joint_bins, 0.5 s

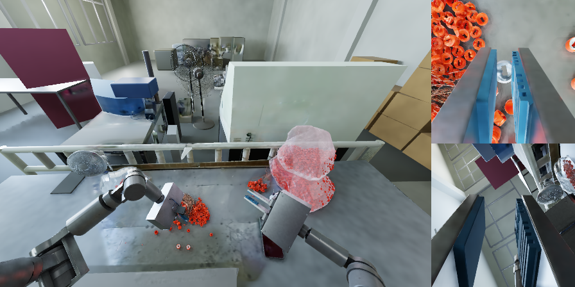R joints 88 -82 62 118 38 -30 -84, 352 -121 276, 69 72 -6, -45 37 -81, 18. L joints -116 -82 138 -101 -42 91 47, 352 130 91, -3 -43 -90, -97 21 -7, 8. Torso joints 166. Base. Camera 55 -1 727, 80 0 -61, 1 -100 0

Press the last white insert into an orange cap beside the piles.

128 128 128 128 128 128 128 64 143 145 136 117 185 182 191 12 128 128 128 128
